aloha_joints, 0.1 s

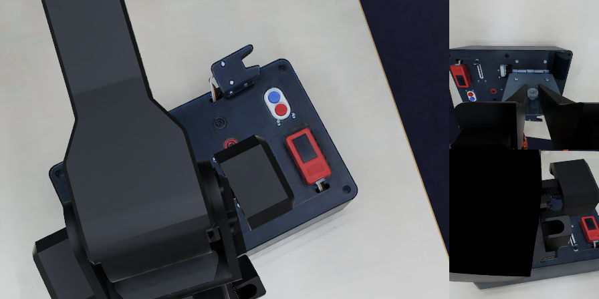R joints 1 106 97 -86 0 -10, 327 3 155, -8 0 -100, 18 -98 -1, 12. Camera 405 27 764, -21 6 -98, 28 96 0
[0.009, 1.858, 1.701, -1.493, 0.001, -0.170, 0.14]

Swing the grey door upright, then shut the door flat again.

[0.012, 1.875, 1.727, -1.500, 0.002, -0.166, 0.09]
